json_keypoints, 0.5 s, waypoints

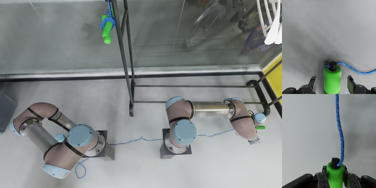R 194 -1094 104, 0 -34 -94, 100 0 0, 32. L 45 683 24, -19 24 -95, -77 -64 -1, 61. Camera -196 -41 1506, 50 -1 -87, -3 -100 -1
{"right": {"points": [194.7, -1052.8, 216.5, 168.2, -1094.1, 103.9, 219.9, -1094.1, 103.7]}, "left": {"points": [68.0, 653.8, 138.2, 13.7, 656.4, 23.8, 76.1, 708.6, 24.3]}}

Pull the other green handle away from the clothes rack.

{"right": {"points": [194.8, -1053.0, 216.5, 184.2, -1094.3, 103.9, 204.2, -1094.4, 103.8]}, "left": {"points": [68.2, 654.6, 135.1, 29.4, 669.9, 20.7, 60.6, 695.5, 20.7]}}
